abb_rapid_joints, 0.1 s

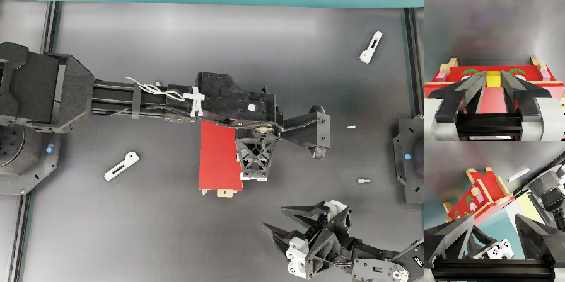R joints 45 2 39 -72 52 -24, -146 -99 125, 31 75 -58, -59 64 50, 50. L joints 0 34 -23 0 80 0, -1 -45 95, 0 1 -100, -100 0 0, 16. Camera -173 14 812, 25 2 -97, 3 -100 -1
T_ROB_R: MoveAbsJ [45.3,2.1,39.0,-72.4,52.3,-24.0], vmax, fine, tool0;
T_ROB_R: g_MoveTo 49.5;
T_ROB_L: MoveAbsJ [-0.3,34.0,-23.2,-0.3,79.6,-0.1], vmax, fine, tool0;
T_ROB_L: g_MoveTo 15.8;

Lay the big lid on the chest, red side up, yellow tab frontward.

T_ROB_R: g_MoveTo 50.4;
T_ROB_L: MoveAbsJ [0.0,32.9,-21.3,-0.4,78.9,0.2], vmax, fine, tool0;
T_ROB_L: g_MoveTo 31.8;
